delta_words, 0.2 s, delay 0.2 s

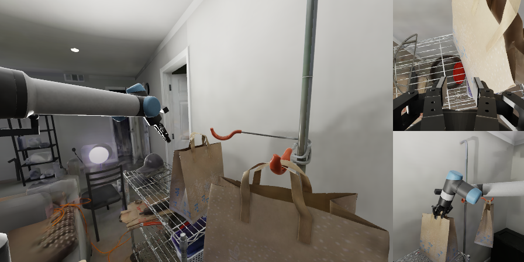R -166 162 805, 39 87 31, 48 10 -87, 34. Camera 554, -1 16 99, 100 3 0

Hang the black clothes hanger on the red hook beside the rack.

R left 54 down 29 away 109 tipnear 5 cw 1 tipleft 5 open 1
